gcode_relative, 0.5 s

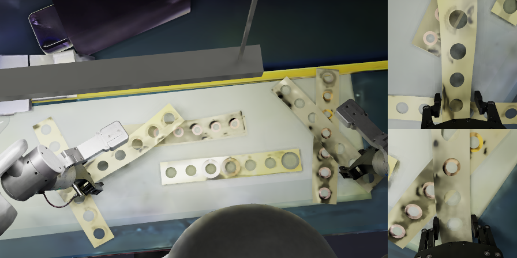R 250 -319 14, 17 12 -98, 57 -82 0, 52. L 268 263 49, 11 -18 -98, -85 -53 0, 56. Camera 113 51 1118, 21 -2 -98, -9 -100 0

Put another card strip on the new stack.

T1 G91 G1 X1.3 Y-0.6 Z0.7 A0.2 B-0.2 C0.1 S44.0
T2 G91 G1 X30.1 Y-54.6 Z-3.6 A0.4 B0.5 C-13.4 S44.1
